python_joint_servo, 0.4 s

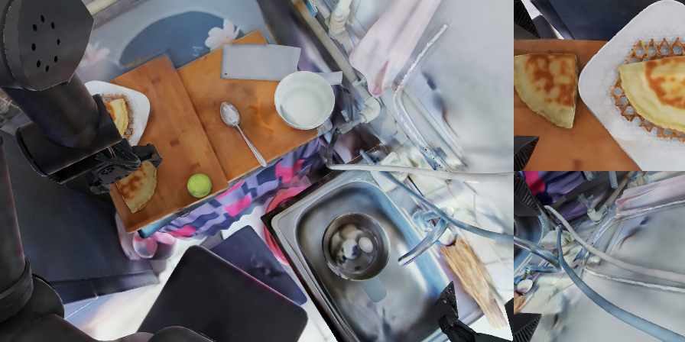R joints 21 -10 -30 -152 9 68 53, 374 -342 199, 78 21 -59, 27 -96 1, 103. L joints -136 18 163 -138 -143 -9 -5, 222 354 71, -3 2 -100, 87 -50 -4, 103. Camera 215 28 966, 17 10 -98, 52 -86 0
right.servo_j([0.374, -0.168, -0.525, -2.652, 0.157, 1.184, 0.931])
right.gripper.move(0.103)
left.servo_j([-2.371, 0.316, 2.848, -2.402, -2.501, -0.151, -0.083])
left.gripper.move(0.103)

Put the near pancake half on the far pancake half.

left.servo_j([-2.367, 0.322, 2.878, -2.434, -2.481, -0.193, -0.087])
